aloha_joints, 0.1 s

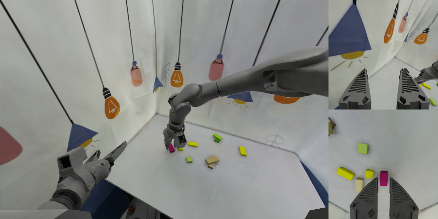R joints 27 -28 -118 -101 -28 26 54, 338 -19 26, 20 6 -98, -31 95 0, 43. L joints 141 -17 -9 -167 -16 32 -12, 213 256 171, 93 -1 -38, 11 -95 30, 119. Base. Camera -117 24 588, 84 0 -55, -1 -100 -1
[2.456, -0.300, -0.162, -2.916, -0.280, 0.552, -0.202, 0.99, 0.465, -0.485, -2.061, -1.771, -0.486, 0.445, 0.939, 0.36, 0.000, 0.000, 0.000]

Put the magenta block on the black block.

[2.456, -0.300, -0.162, -2.916, -0.280, 0.552, -0.202, 0.99, 0.456, -0.482, -2.064, -1.764, -0.494, 0.443, 0.933, 0.34, 0.000, 0.000, 0.000]
